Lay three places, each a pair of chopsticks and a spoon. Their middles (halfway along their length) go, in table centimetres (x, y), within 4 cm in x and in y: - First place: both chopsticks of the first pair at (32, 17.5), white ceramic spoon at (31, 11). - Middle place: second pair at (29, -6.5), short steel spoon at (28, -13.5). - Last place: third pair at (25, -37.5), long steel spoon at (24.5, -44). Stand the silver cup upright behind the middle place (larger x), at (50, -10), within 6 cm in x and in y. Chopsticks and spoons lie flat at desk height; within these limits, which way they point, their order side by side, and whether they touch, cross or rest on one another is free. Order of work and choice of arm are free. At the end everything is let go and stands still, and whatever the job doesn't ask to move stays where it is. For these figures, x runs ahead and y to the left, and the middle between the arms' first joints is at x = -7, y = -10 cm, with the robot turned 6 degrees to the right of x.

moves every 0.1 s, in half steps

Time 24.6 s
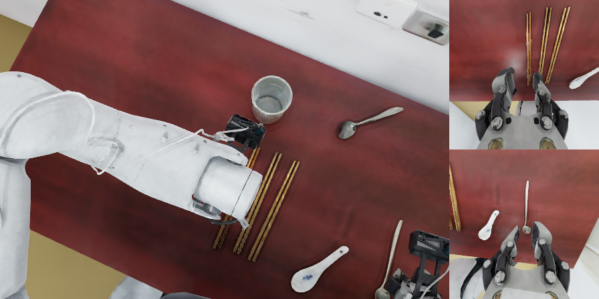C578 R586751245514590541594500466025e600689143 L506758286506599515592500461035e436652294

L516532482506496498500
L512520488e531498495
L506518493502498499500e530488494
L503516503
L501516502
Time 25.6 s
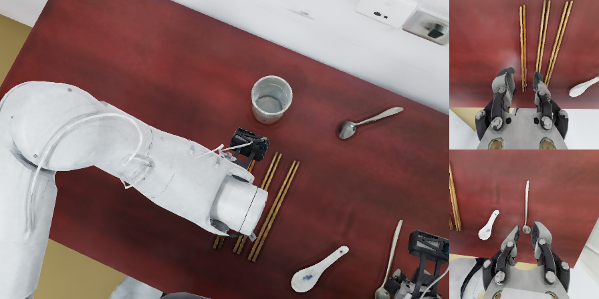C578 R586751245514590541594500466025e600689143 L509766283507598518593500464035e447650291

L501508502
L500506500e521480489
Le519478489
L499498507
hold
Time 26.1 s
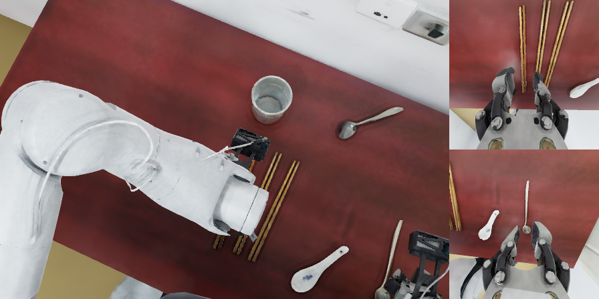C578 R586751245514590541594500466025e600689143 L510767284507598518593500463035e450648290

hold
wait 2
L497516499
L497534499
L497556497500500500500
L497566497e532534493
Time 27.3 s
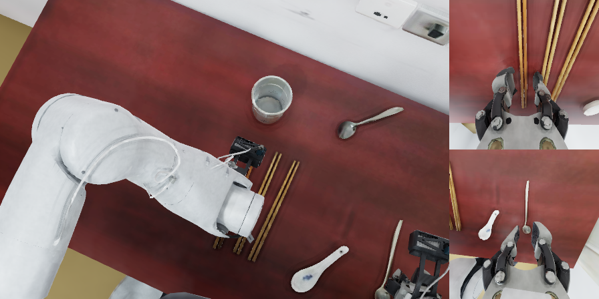C578 R586751245514590541594500466025e600689143 L509784284507598518593500464035e457658289

L500508500
L499508498e515496494
L500508500e515496494
L500502504503500501466
L500502504502500499466
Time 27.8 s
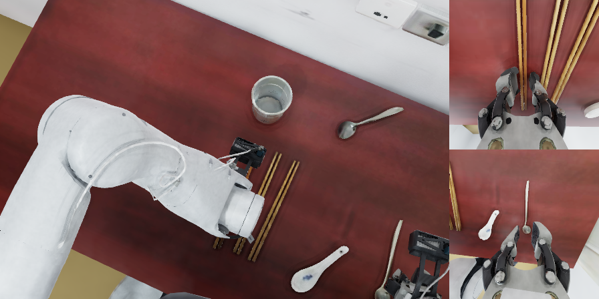C578 R586751245514590541594500466025e600689143 L509785284507598518593500464015e458658288

L498502501502500499480
L498502501500500500492
L498502501500500500492
L498502501500500500492
L497490499
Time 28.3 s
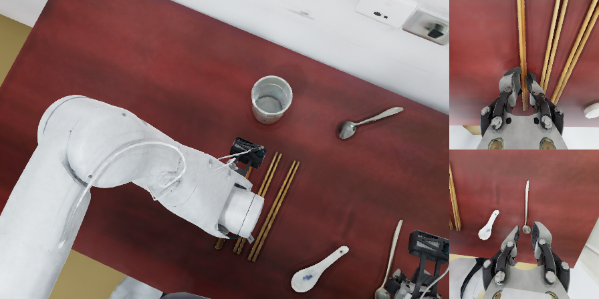C578 R586751245514590541594500466025e600689143 L509785283507598518593500464009e458657288

L497476499
L501450502
L506430504
L506452504
L505480502
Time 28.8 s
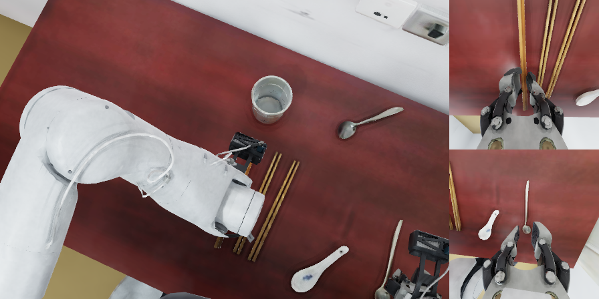C578 R586751245514590541594500466025e600689143 L509775284507598519593500464009e456650288

L501496497
L502496499
L503496501
L503496501
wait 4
L482486508
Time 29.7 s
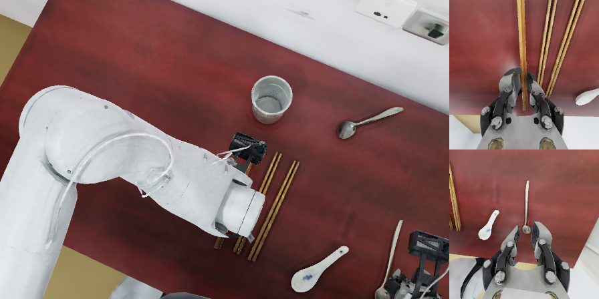C578 R586751245514590541594500466025e600689143 L508774284507598518593500464009e454649289

L461474517
L444476526
L436484528
L434490529
L434492529
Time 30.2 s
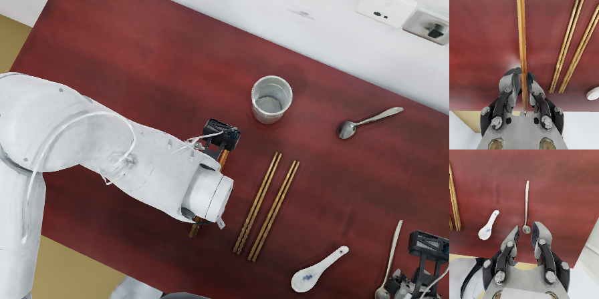C578 R586751245514590541594500466025e600689143 L495770290508598518593500463009e443642290

L432496529
L432498529
L432500529
L432500529e440494502
L432502529e438498503
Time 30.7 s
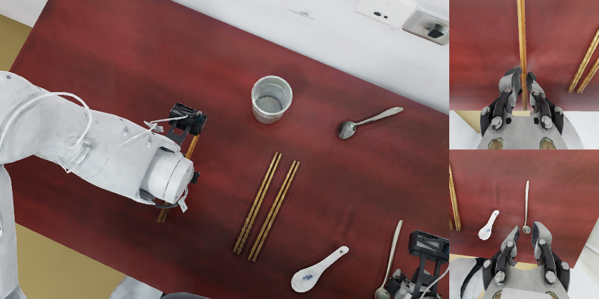C578 R586751245514590541594500466025e600689143 L480769297508598519593500463009e432638291

L431504528
L431506528
L434508529
L434512529
L430516530e451508497
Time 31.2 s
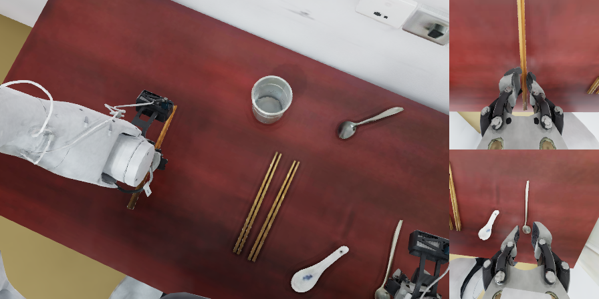C578 R586751245514590541594500466025e600689143 L462771305508598519593500463009e420637290

L432516529e450510495
L439524524
L448530520
L453530516
L462524512
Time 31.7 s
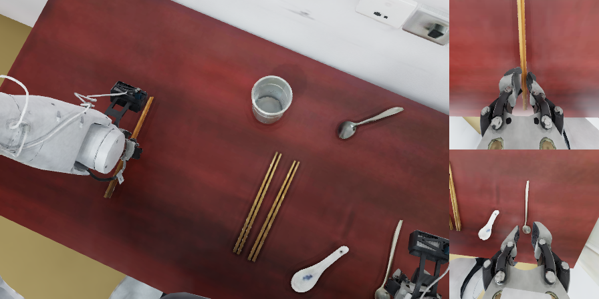C578 R586751245514590541594500466025e600689143 L449776311508598519593500464009e412640290

L475518507
L486520502
L489522500
L492522501e493520503
L496518500e493518503
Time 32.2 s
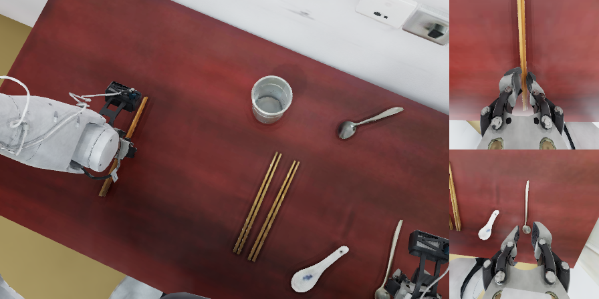C578 R586751245514590541594500466025e600689143 L446781312507598519593500464009e411644291

L496516500
L496516500
L498516501
L500514500
L500508500500502500517
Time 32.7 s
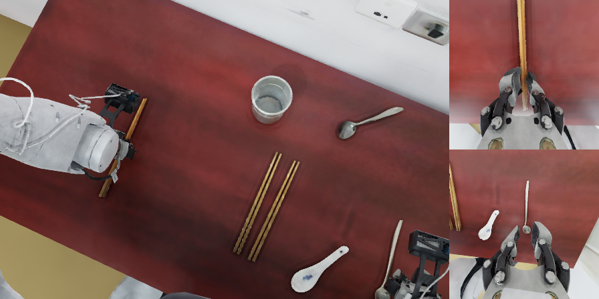C578 R586751245514590541594500466025e600689143 L445784312507598518593500464010e411647291

L500502500500502500517
L500502500500502500512
hold
hold
hold
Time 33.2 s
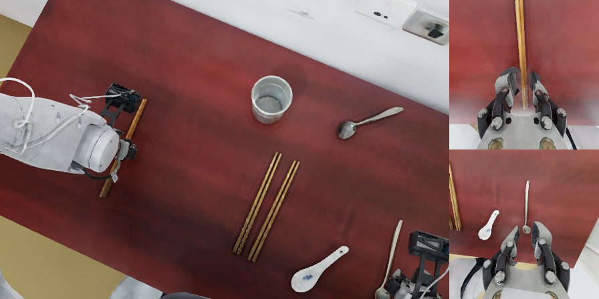C578 R586751245514590541594500466025e600689143 L445784312507598518593500463024e411646291

hold
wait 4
R500500500492504501528 L498476501
R497500499485508505528 L496450502
R500496504480510504517 L480438509502498499540
R501496506479512507500 L462440512502498499540
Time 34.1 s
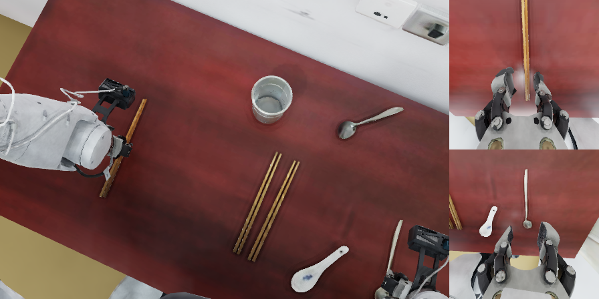C578 R585753244513595527592499460052e603689150 L442776312507598518593500463047e408640288

R501492513485510506500 L459448511500498500540
R498494512485510506500 L454456515500500500540e452468469
R495496509480512509500 L446460517502500499540e445474465
R496496511482510510500e515492550 L445466515502496499536
R498494512484510509500 L445470513500498500521
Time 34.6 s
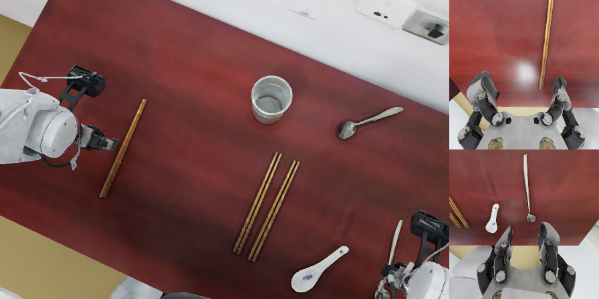C578 R583753246506599509588499452053e605693162 L429766315507598518593500463116e397632281

R502496504482512508500 L439470515500500500508
R502496506483510505500 L440474517
R502496506483510507500 L439476520
R498496505481512511500 L434478518e468490470
R498496505482510510500 L438480518e468492472
